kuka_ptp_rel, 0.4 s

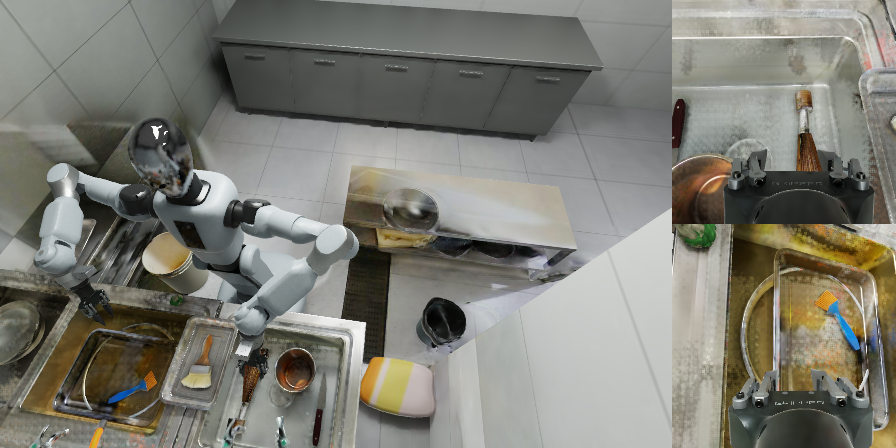R joints -136 12 98 129 10 -18 -60, 358 -316 60, 41 29 -86, 90 0 43, 40. L joints 112 23 -59 -121 -139 23 -42, 473 272 29, 47 -6 -88, -5 -100 5, 62. Camera 583 585 1266, -54 -8 -84, -14 99 0

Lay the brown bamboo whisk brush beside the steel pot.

R: PTP_REL {A1 0.02, A2 0.00, A3 0.09, A4 -0.05, A5 0.02, A6 0.01, A7 0.00}
R: GRIP(40.1)
L: PTP_REL {A1 -2.74, A2 -1.15, A3 0.05, A4 -0.55, A5 -1.43, A6 2.17, A7 -1.38}
L: GRIP(62.0)
